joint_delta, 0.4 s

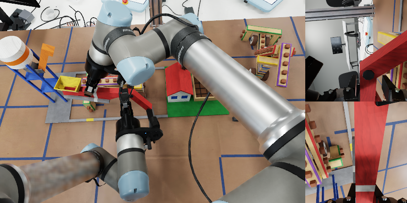R joints 120 -57 69 -107 -60 128, 505 233 231, -19 49 -85, -97 5 25, 24. L joints -124 -118 -132 52 132 83, 489 105 225, 96 16 -24, -25 5 -97, 40. Camera 192 -19 828, 41 5 -91, 0 -100 -5

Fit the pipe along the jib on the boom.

R496534455507480482476 L469522479490530486499
